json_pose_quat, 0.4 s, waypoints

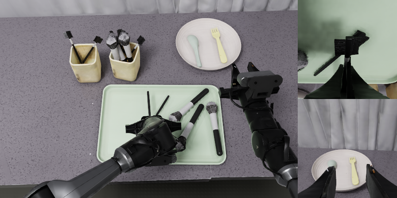R 454 -234 194, 98 11 -16, 11 -99 -2, 36. L 359 6 57, 53 8 -84, -8 100 5, 4. Camera 8 -2 857, 47 1 -88, 1 -100 -1
{"right": {"position": [0.454, -0.234, 0.194], "rotation": [0.042, -0.761, -0.033, -0.646], "gripper": 0.036}, "left": {"position": [0.359, 0.006, 0.057], "rotation": [0.278, -0.033, 0.959, 0.034], "gripper": 0.004}}

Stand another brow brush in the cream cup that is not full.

{"left": {"position": [0.394, 0.046, 0.134], "rotation": [0.270, -0.286, 0.913, -0.110], "gripper": 0.000}}
